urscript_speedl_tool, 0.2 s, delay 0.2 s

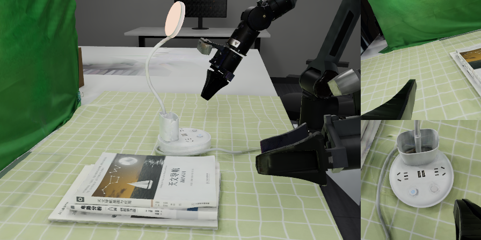R 67 246 954, -52 85 -9, -17 0 99, 0. L 108 191 439, -96 21 17, 22 23 95, 100. Camera 368, 0 31 95, 100 0 0

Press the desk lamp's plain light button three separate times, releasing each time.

speedl(in_tool([0.008, -0.014, 0.059, 0.03, -0.15, -0.02]), a=5) # right
rq_move(255) # right
speedl(in_tool([0.000, 0.000, 0.000, 0.00, 0.00, 0.00]), a=5) # left
rq_move(0) # left
